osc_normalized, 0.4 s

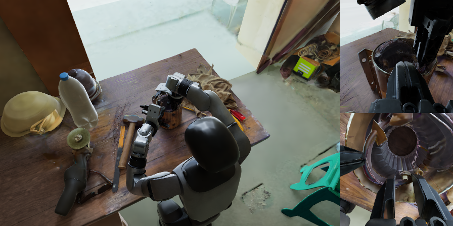R 345 -68 127, 3 4 -100, 63 -78 -1, 21. L 344 -10 151, 62 -76 -18, -78 -63 -2, 0. Camera -216 217 973, 52 -24 -82, -42 -91 0

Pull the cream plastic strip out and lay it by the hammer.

[-0.002, 0.005, -0.001, 0.005, 0.003, 0.001, 1.00, 0.000, 0.000, 0.000, 0.001, 0.000, -0.002, 1.00]
